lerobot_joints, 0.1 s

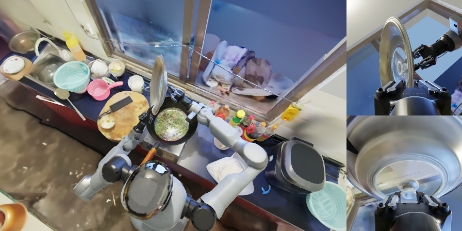R joints -149 -71 97 87 13 23 31, 521 236 474, 16 96 24, 17 -26 95, 35. L joints 109 -63 -43 -125 21 -30 -22, 403 260 390, 80 -24 55, 17 -78 -60, 16. Camera 4 -78 1365, 37 19 -91, 46 -89 0
{"right_j1.pos": -149.1, "right_j2.pos": -70.7, "right_j3.pos": 96.6, "right_j4.pos": 87.1, "right_j5.pos": 12.5, "right_j6.pos": 22.5, "right_j7.pos": 30.8, "right_grip.pos": 34, "left_j1.pos": 108.7, "left_j2.pos": -62.8, "left_j3.pos": -42.9, "left_j4.pos": -125.2, "left_j5.pos": 21.1, "left_j6.pos": -30.5, "left_j7.pos": -21.9, "left_grip.pos": 16}

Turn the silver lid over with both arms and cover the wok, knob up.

{"right_j1.pos": -149.1, "right_j2.pos": -70.7, "right_j3.pos": 96.6, "right_j4.pos": 87.1, "right_j5.pos": 12.5, "right_j6.pos": 22.6, "right_j7.pos": 30.8, "right_grip.pos": 0, "left_j1.pos": 108.7, "left_j2.pos": -62.7, "left_j3.pos": -42.8, "left_j4.pos": -125.0, "left_j5.pos": 21.2, "left_j6.pos": -30.6, "left_j7.pos": -22.0, "left_grip.pos": 40}
